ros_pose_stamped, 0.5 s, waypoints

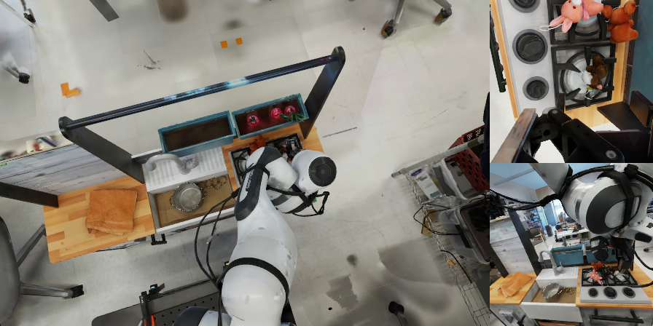R 659 -406 270, 34 -1 -94, 94 1 34, 77. Camera 451 -199 1232, 24 -6 -97, -25 -97 0
pose: {position: {x: 0.6589, y: -0.4060, z: 0.2700}, orientation: {x: 0.693, y: 0.700, z: 0.118, w: 0.124}}
gripper: {position: 0.0767}

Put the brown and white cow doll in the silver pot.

pose: {position: {x: 0.6667, y: -0.4202, z: 0.2614}, orientation: {x: 0.708, y: 0.685, z: 0.125, w: 0.118}}
gripper: {position: 0.0768}
